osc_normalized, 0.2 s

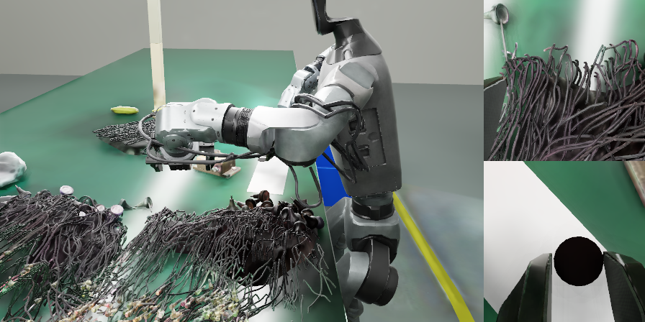R 188 -156 53, 37 47 -80, 75 -66 -4, 25. L 287 185 152, 16 -70 -70, -97 -24 1, 82. Camera 32 901 468, 19 -91 -37, -98 -20 0

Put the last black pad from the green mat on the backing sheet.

[-0.057, -0.174, -0.018, -0.001, 0.002, -0.020, 0.53, 0.000, 0.000, 0.000, 0.000, 0.000, 0.000, -1.00]
